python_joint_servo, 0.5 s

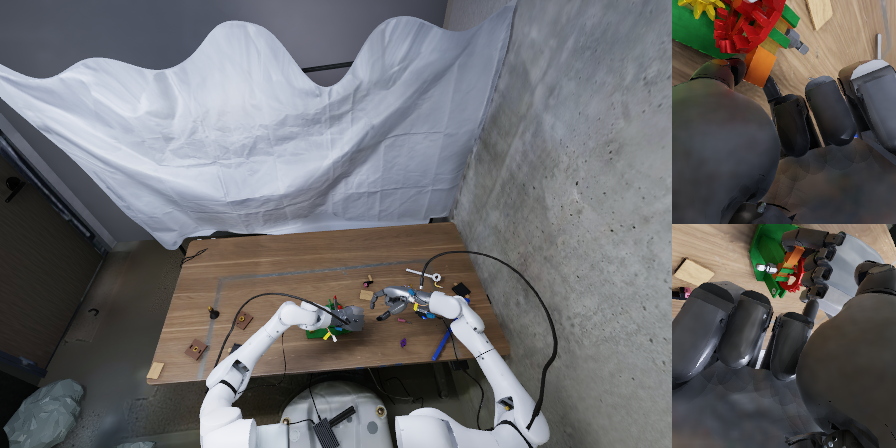R joints -70 -67 11 -113 19 8 46, 420 -187 233, -35 54 -77, -94 -23 27, 43, tips -73 -139 221, -72 -193 222, -31 -144 124, -10 -148 121, 4 -150 111. L joints 19 23 49 -103 85 -56 -22, 451 -94 94, 49 4 -87, 16 -99 4, 18, tips -48 147 223, -47 175 224, -23 143 133, -4 147 129, 11 154 117. Camera -90 -40 1311, 67 -1 -75, -6 -100 -3
right.servo_j([-1.224, -1.165, 0.196, -1.964, 0.333, 0.140, 0.797])
right.gripper.move(0.043)
right.move_thumb(-0.073, -0.139, 0.221)
right.move_index(-0.072, -0.193, 0.222)
right.move_middle(-0.031, -0.144, 0.124)
right.move_ring(-0.010, -0.148, 0.121)
right.move_little(0.004, -0.150, 0.111)
left.servo_j([0.326, 0.403, 0.857, -1.803, 1.481, -0.978, -0.393])
left.gripper.move(0.018)
left.move_thumb(-0.048, 0.147, 0.223)
left.move_index(-0.047, 0.175, 0.224)
left.move_middle(-0.023, 0.143, 0.133)
left.move_ring(-0.004, 0.147, 0.129)
left.move_little(0.011, 0.154, 0.117)

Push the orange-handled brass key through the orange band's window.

right.gripper.move(0.045)
right.move_index(-0.072, -0.192, 0.222)
right.move_ring(-0.010, -0.148, 0.122)
left.servo_j([0.333, 0.405, 0.856, -1.811, 1.486, -0.967, -0.401])
left.gripper.move(0.028)
left.move_thumb(-0.050, 0.143, 0.225)
left.move_index(-0.048, 0.178, 0.225)
left.move_little(0.011, 0.155, 0.117)
